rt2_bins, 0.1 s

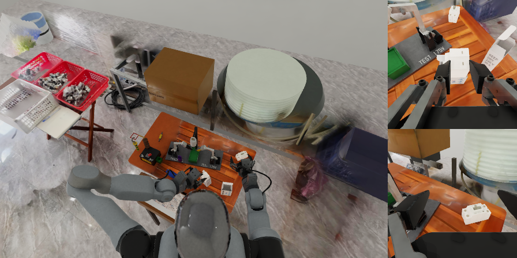R 542 -217 144, 95 14 -26, 15 -99 1, 98. L 406 -11 137, 49 -62 -61, -78 -63 1, 29. Camera -110 4 1338, 57 3 -82, 3 -100 -2

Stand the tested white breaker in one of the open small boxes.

0 128 128 128 128 128 128 0 128 128 127 130 130 128 255
